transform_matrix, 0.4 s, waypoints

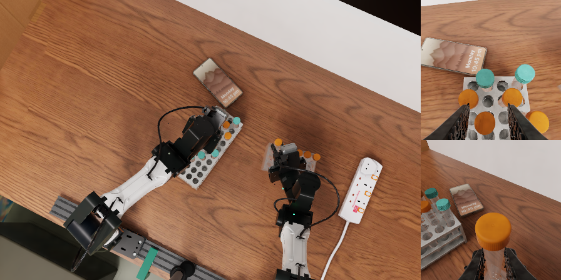R 439 -84 163, 69 63 -35, 68 -74 1, 15. L 426 105 162, 73 -16 -67, -20 -98 2, 32. Camera 159 -11 1470, 16 8 -98, 44 -90 0
right matrix: 0.247 0.677 0.693 0.439 0.246 -0.736 0.631 -0.084 0.937 0.015 -0.349 0.163; gripper: 0.015
left matrix: 0.659 -0.199 0.725 0.426 -0.117 -0.980 -0.162 0.105 0.743 0.023 -0.669 0.162; gripper: 0.032

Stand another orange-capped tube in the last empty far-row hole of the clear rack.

right matrix: 0.248 0.674 0.696 0.440 0.246 -0.739 0.628 -0.086 0.937 0.015 -0.349 0.162; gripper: 0.010
left matrix: 0.669 -0.171 0.724 0.423 -0.100 -0.985 -0.140 0.109 0.737 0.022 -0.676 0.156
